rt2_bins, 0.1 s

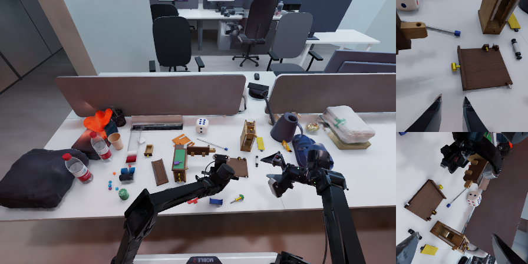R 316 -265 262, 56 61 -56, 34 44 83, 81. L 392 -104 125, 76 -27 -59, -27 -96 10, 25. Camera -57 29 865, 69 -2 -72, -2 -100 1

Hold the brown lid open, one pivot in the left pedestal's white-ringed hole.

0 126 126 128 130 128 127 20 132 121 121 131 130 131 186
